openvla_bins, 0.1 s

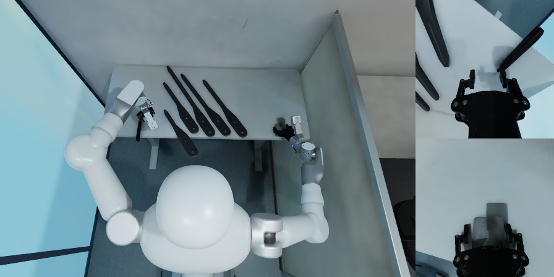R 422 -61 1316, -22 -51 83, 97 -21 12, 70. L -325 -115 1239, -6 31 95, -85 49 -21, 46. Camera 1202, 2 -38 -93

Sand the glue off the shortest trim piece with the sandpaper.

127 128 127 110 132 126 254 128 128 128 128 128 128 167
